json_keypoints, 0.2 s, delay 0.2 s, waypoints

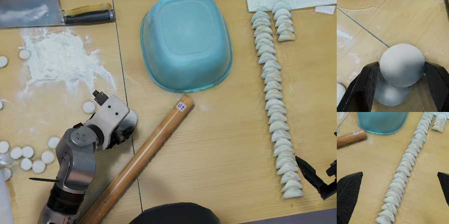R 164 -277 183, 75 33 -57, 36 -93 -5, 82. L 309 69 20, 40 -50 -77, -79 -61 -1, 51. Camera 87 6 967, 23 -4 -97, -16 -99 0
{"right": {"points": [73.2, -315.8, 251.4, 145.0, -229.1, 185.5, 182.0, -324.2, 180.0]}, "left": {"points": [261.8, 129.6, 111.6, 281.6, 47.5, 19.4, 337.3, 90.9, 19.7]}}

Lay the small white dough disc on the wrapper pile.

{"left": {"points": [262.6, 128.0, 111.1, 285.0, 49.1, 18.5, 333.2, 85.5, 18.8]}}
